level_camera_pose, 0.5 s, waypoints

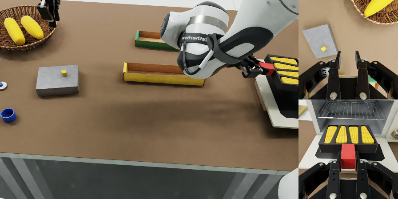R 368 592 665, 91 42 4, 5 -1 -100, 27. L -280 549 813, 0 100 0, 8 0 100, 35. Camera 721, 3 75 66, 100 -4 0
R592648416591542504505499400027 L430637453500600500508500600035

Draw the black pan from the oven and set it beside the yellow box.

R591647416592540501502500400000 L430637453501600500508500600036
